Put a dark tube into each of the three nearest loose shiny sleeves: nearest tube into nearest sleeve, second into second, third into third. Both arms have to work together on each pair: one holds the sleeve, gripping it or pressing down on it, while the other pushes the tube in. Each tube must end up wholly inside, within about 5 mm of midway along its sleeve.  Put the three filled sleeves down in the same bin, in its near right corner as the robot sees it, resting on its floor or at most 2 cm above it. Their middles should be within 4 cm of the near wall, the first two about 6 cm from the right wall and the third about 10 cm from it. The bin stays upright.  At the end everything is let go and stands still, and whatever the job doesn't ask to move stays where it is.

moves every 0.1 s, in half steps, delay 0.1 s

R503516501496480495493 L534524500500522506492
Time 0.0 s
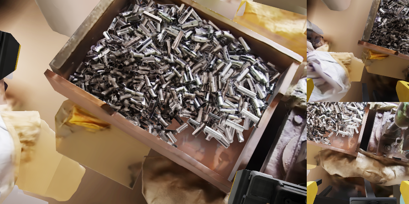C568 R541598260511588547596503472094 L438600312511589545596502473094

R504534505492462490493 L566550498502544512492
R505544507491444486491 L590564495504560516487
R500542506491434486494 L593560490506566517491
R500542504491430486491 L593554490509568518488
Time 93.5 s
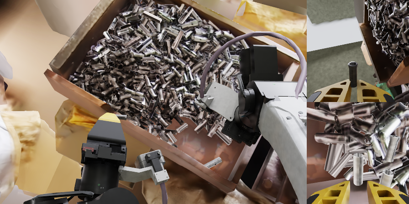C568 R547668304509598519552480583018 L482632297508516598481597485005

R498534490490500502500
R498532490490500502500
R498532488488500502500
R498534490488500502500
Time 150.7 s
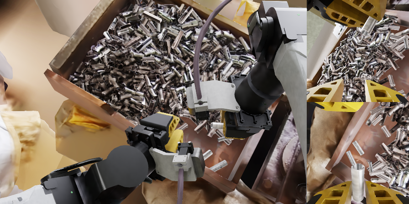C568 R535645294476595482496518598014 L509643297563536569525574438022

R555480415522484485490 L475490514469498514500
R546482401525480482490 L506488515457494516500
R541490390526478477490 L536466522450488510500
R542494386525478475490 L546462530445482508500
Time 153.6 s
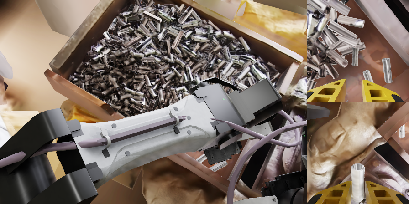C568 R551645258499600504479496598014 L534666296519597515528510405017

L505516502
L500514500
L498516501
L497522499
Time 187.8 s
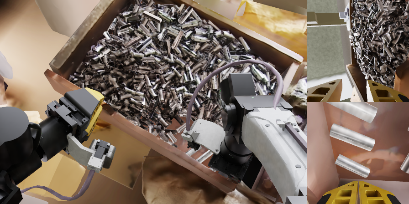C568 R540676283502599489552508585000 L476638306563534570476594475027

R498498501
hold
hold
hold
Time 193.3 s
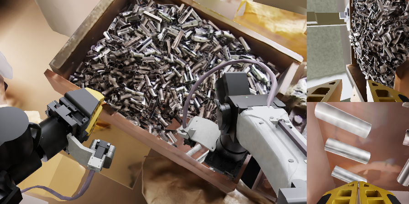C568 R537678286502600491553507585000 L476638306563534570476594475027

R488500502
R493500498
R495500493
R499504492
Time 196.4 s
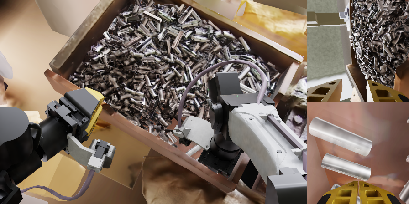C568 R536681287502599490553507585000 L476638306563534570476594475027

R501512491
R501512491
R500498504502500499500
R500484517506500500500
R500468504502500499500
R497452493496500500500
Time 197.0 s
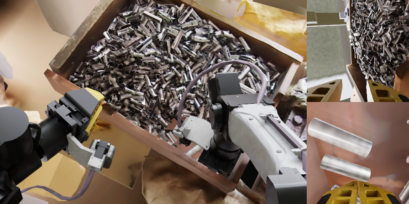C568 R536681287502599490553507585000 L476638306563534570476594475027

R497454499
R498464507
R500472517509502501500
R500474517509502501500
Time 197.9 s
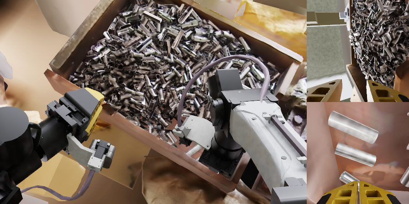C568 R535676285502599488553509584000 L476638306563534570476594475027

R500498504
hold
hold
R502492499484496502500
R504484499468494506500
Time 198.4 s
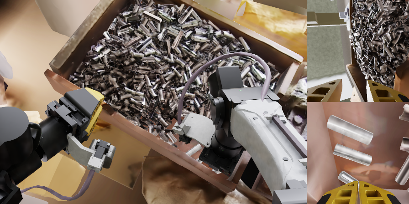C568 R535674286502599488553509584000 L476638306563534570476594475027

R505492502459490509500
R510510492453488512500
R517518483451488512500
R519516482451486512500
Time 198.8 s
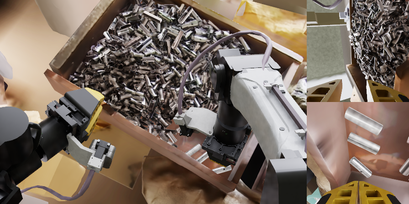C568 R535669285500594466549530582000 L476638306563534570476594475027

R516532481460490509500
R513550482472492504500
R508544482480494503500
R508530486485496501500
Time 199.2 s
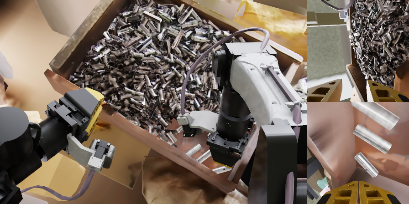C568 R537671283498586449545546577000 L476638306563534570476594475027

R509520490490496502500
R507520491492498501500
R508520488490498502500
R508520488490498502500
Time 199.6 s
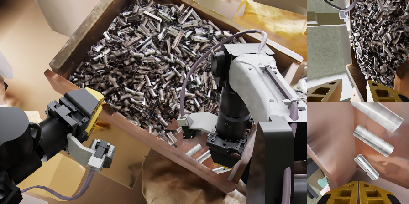C568 R537672283498585448544547576000 L476638306563534570476594475027

R507518491492498501500
R504510494
R503504497
hold
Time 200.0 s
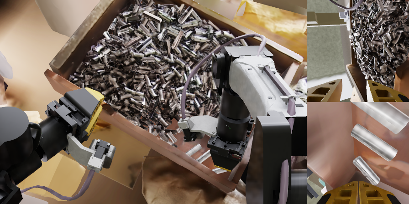C568 R538674282498584445543550575000 L476638306563534570476594475027

hold
hold
R503504492495500498500
R506506487492498497500
R507506485490498495500
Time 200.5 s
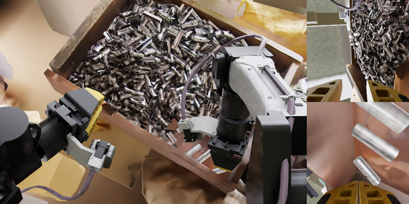C568 R538674281498583444543551574000 L476638306563534570476594475027

R509506484490498495500
R508506488492498495500
R507510491494498496500
R505512492494498496500
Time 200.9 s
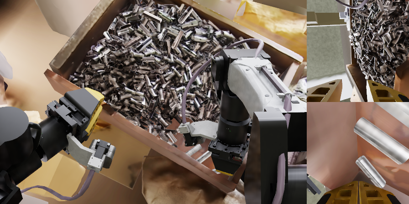C568 R539675279500580440543554572000 L476638306563534570476594475027

R503510492
R502510493
R502512493
R502512493
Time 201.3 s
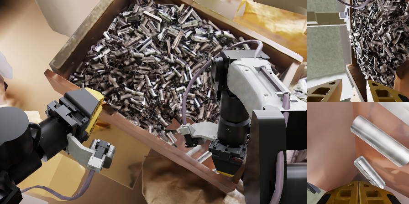C568 R539676279500579439543555572000 L476638306563534570476594475027

R502512493
R502508493
R500500500500500500500
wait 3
R500504500
R500508500
R499508503
R496508506503502501500
R495508510505502502500
R492506514508504503500
R492506514508504503500
R492506514508502503500
R492506514508502503500
R492506512508502503500
R492506512508502503500
R492506512506502504500
R493504509506502504500
R493504509506502504500
R492504512508504503500
R490502514508504505500
R489502515510504505500
R487502518511504506500
R487502518510504505500
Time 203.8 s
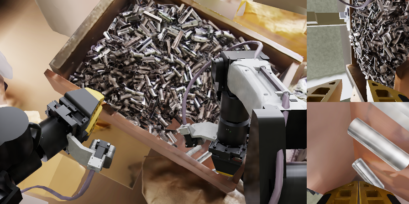C568 R539677279499579439543555571000 L476638306563534570476594475027

R487502518510504505500
R487502518510504505500
R487502518510504505500
R487502518510504505500
R487502518510504505500
R487502518510504505500
R487502518510504505500
R487500518510504505500
R487498518510504505500
R487496518510504505500
R487494518510504505500
R487492518510504505500
R487490518510504505500
R487488518510504505500
R487488518510504505500
R489488517510504505500
R489488517510504505500
R489486517510504505500
R489486517510502503500
R500500500500500500500
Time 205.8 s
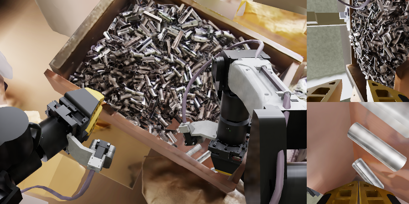C568 R538677280497580441543555572000 L476638306563534570476594475027

R500500500500500500500
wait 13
R501496497
R501492497
R505492492497498497500
R510494488493496494500
R511494485492496495500
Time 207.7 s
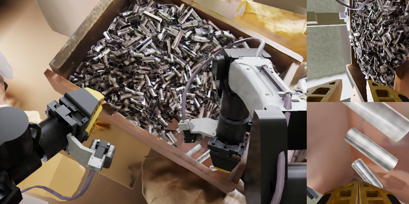C568 R538677281496581442543554572000 L476638306563534570476594475027

R515498484491494493500
R515502484488494492500
R513506484489494494500
R510512488492496495500
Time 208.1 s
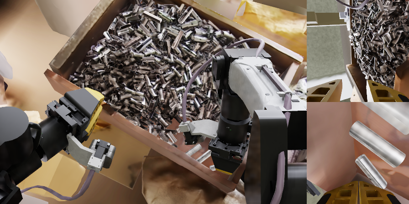C568 R539676280498580440543555572000 L476638306563534570476594475027

R509514490492496495500
R508514488492496497500
R506512489492498497500
R507510491492498497500
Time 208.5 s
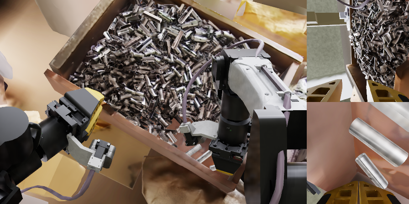C568 R539676280499579439543555571000 L476638306563534570476594475027

R507510491492498497500
R507510491492498497500
R505508492495498498500
R504504494
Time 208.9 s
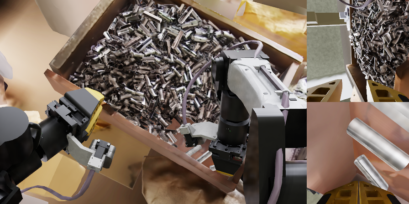C568 R539677279499579438543556571000 L476638306563534570476594475027

R504504494
R504504494
R504504494
R501504497499500498500
R498502501500502500500
R495502504503502501500
R492502507505504502500
R491500510506504504500
R487500511507506506500
R484500515509506507500
R483500517512506508500
R482500520512508510500
R478498521513508512500
R478498521513508512500
R478496521512508510500
R479496519512508510500
R478496521512508510500
R479496519512508510500
R480496520512508510500
R500500500500500500500
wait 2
R500502504
R500502504
R500502504
R500502504
R500502504
R500502504
R500502504
R500502504
R500502504
R498502505
R497498508505502502500
R495496508506502504500
R492494512508502503500
R490494512508504505500
R487492516511504506500
R486490518511506506500
R484486519512506508500
R484486519512506508500
R482484520512506510500
R482484520512506510500
R483484522514506510500
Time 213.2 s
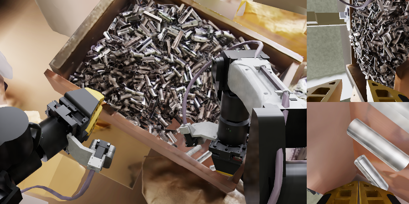C568 R539677279499579438543556571000 L476638306563534570476594475027

R483484522514506508500
R484482519514506508500
R484482521514506508500
R486482520514506508500
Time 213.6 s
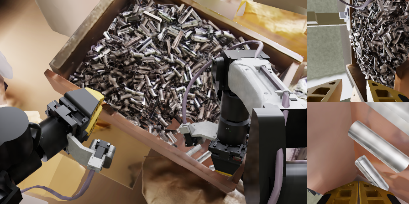C568 R538677280497579439543556571000 L476638306563534570476594475027

R500500500500500500500
R500500500500500500500
hold
hold
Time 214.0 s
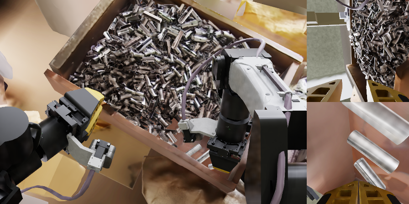C568 R537677281495581442543554572000 L476638306563534570476594475027

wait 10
R507500495497498497500
R511500489493496494500
R511500489493496494500
R511504489493496494500
R511508489493496494500
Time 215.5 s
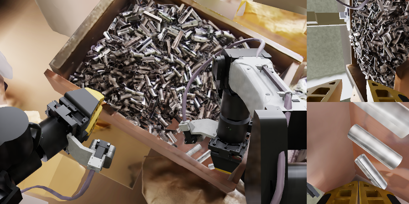C568 R538676281497581441543554572000 L476638306563534570476594475027

R509512490492496497500
R505516492492498497500
R503516490493498498500
R502514493493500498500
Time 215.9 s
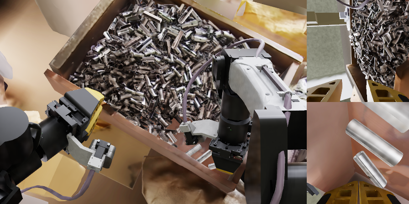C568 R539677280499580440543554572000 L476638306563534570476594475027

R502512493
R502512493
R502512493
R502512493
R500510494
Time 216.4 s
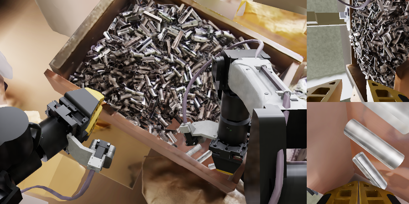C568 R539677280499579439543555572000 L476638306563534570476594475027

R499508498
R499508498
R499508498
R499508498
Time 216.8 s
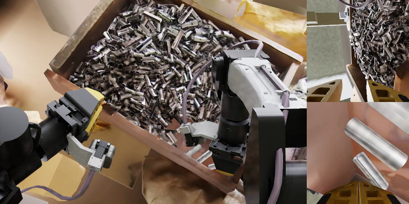C568 R539677280500579438543556571000 L476638306563534570476594475027

R499508498
R496508501
R491508505
R488506509
R485508512
R485508516
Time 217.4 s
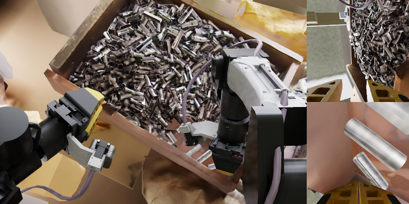C568 R539677280500578437543557570000 L476638306563534570476594475027

R480508520
R476508522
R474508523507498502500
R477508517505498502500
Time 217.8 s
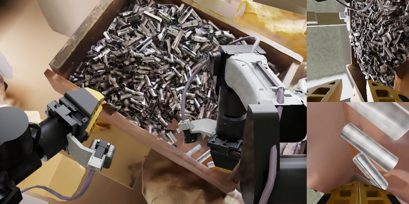C568 R539677281500577436544557569000 L476638306563534570476594475027

R480508514
R483508511
R482508509
R482508509
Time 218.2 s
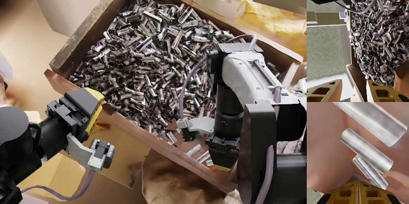C568 R538677282501577436544557569000 L476638306563534570476594475027

R482508509
R482508509505500502500
R482508509505500502500
R478508510
R473508513
R470506511
R470506511
R472506511
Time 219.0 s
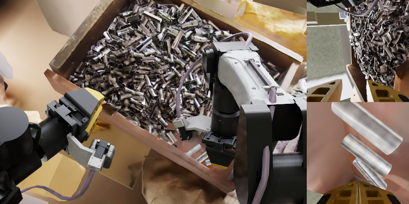C568 R537677283502578437544556570000 L476638306563534570476594475027

R474508510502502506500
R477508507502502506500
R478508504502502506500
R478506504502502506500
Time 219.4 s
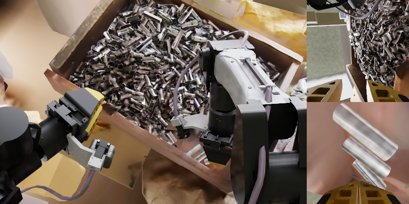C568 R536677284503578437544556570000 L476638306563534570476594475027

R478506504500502506500
R480506503500502506500
R481508505502504506500
R481508505503504507500
R480508503502504506500
R483500500502502506500
R484492498502502506500
R485472501509504507500
R485452506520506507500
R491426510533508509514
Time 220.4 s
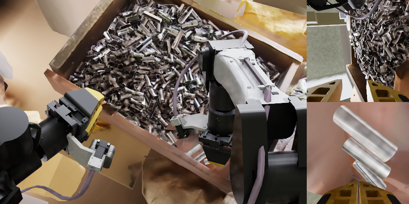C568 R535677284502578438544555571000 L476638306563534570476594475027

R500402511541510508507
R512386508552514506508
R522386507558516506500
R530386501558518506512
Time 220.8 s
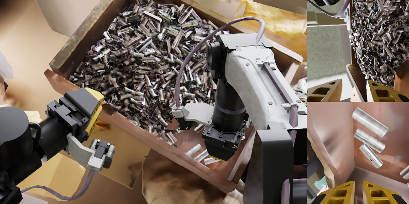C568 R535665287499591458545538581009 L476638306563534570476594475027

R532386499558518506508
R519422493538512505500
R508456488519508504500
R501484487504504505500
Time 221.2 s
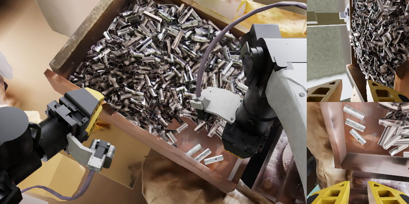C568 R540650289496599485550515585019 L476638306563534570476594475027

R501492485501504504500
R499492487501504504500
R499492487501504504500
R501488491503504503500
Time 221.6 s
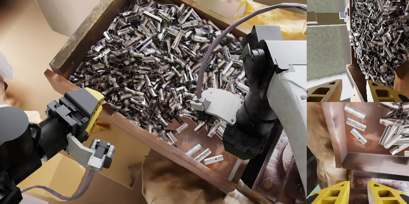C568 R540650288495599484551516585019 L476638306563534570476594475027

R500486494505502502500
R499488498
R498494501
R500500500
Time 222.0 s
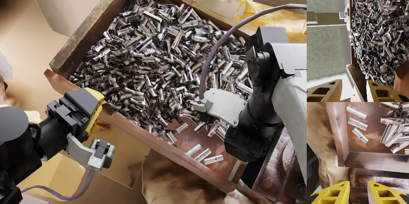C568 R540648287494599486551515584019 L476638306563534570476594475027

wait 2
R497526497486498497494
R495552491471496496494
R493574492459496494492
R491582493454494492494
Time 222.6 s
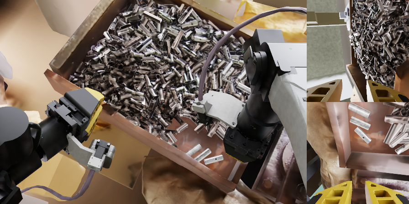C568 R540653286494597478552522583012 L476638306563534570476594475027

R489576500460492490489
R488574502461490487493
R489566504470490490500
R490560506481490490500
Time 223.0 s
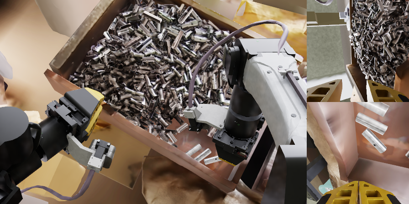C568 R538665284496589455551540576000 L476638306563534570476594475027

R490546506489490494500
R491540510493490494500
R494530513496490495500
R496522512498492494500
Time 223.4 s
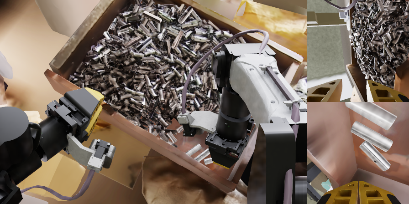C568 R537672283498586449550545574000 L476638306563534570476594475027

R498514511500492496500
R498512511500492496500
R497512510498492494500
R499512509498492494500
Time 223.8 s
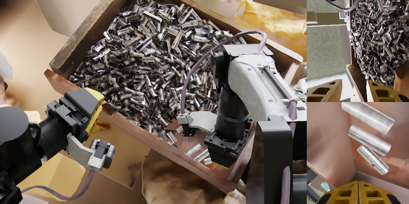C568 R537673284498586449550545574000 L476638306563534570476594475027

R500510504499494496500
R501506502
hold
hold
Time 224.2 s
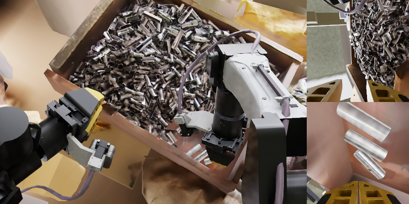C568 R536674284501586449549544575000 L476638306563534570476594475027

hold
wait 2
R501504497497500499500
R503510497
R503512497
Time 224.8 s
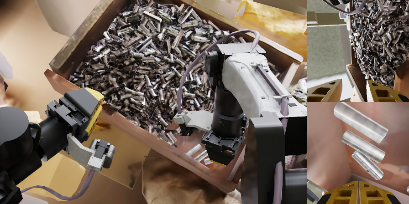C568 R536674285501586449549544575000 L476638306563534570476594475027

R503512497497498499500
R503514497
R502514499497500499500
R501514497
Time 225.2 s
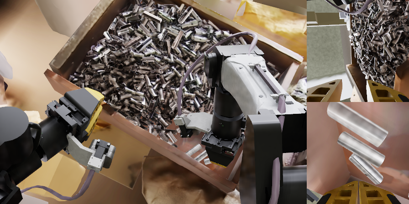C568 R537676284502585447549545575000 L476638306563534570476594475027

R499510498
R500504500
R500504500
R500504500
R500504500
R500504500
R500504500
R500504500
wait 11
R495502498498496501500
R488502496
R490502495
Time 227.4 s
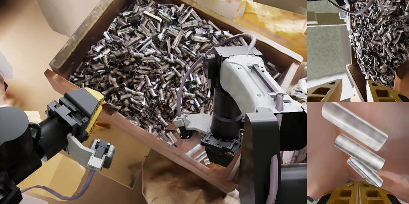C568 R537677284503584446549545574000 L476638306563534570476594475027

R485502495498496501500
R481502490494496502500
R478502487494494502500
R474504488493494503500
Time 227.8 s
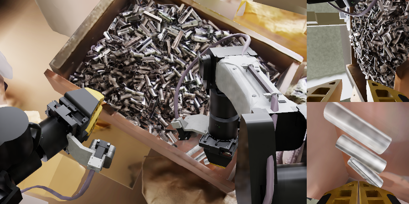C568 R536677284507584447547544576000 L476638306563534570476594475027

R479504489493498505500
R482504492496500506500
R485504495498502505500
R487502494498502505500
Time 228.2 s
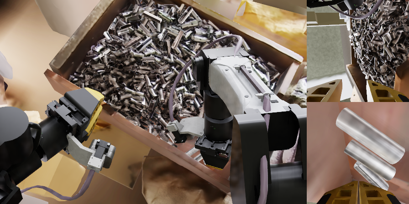C568 R535677283509583445546545577000 L476638306563534570476594475027

R487502494496502506500
R487502494498502505500
R487504494498502505500
R487502494498502505500
R492496495498502505500
R496488495498502505500
R499476503511504500500
R501462508525504497500
R510458515538506494500
R520454524548506490500
R529452525551506487500
